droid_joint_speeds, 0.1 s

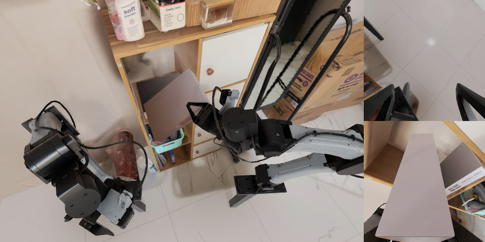R joints 84 59 66 -24 45 71, 151 -21 939, 77 60 -21, 18 -53 -83, 40. L joints -139 51 79 -86 -2 -22, -126 194 849, -38 -37 -85, -86 48 18, 83. Camera -185 25 1392, 54 -1 -84, -5 -100 -2

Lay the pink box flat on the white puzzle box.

[-0.53, 0.17, -0.15, 0.45, -0.53, -0.02, 1.00, 0.01, -0.02, -0.02, 0.03, 0.01, -0.03, 0.15]
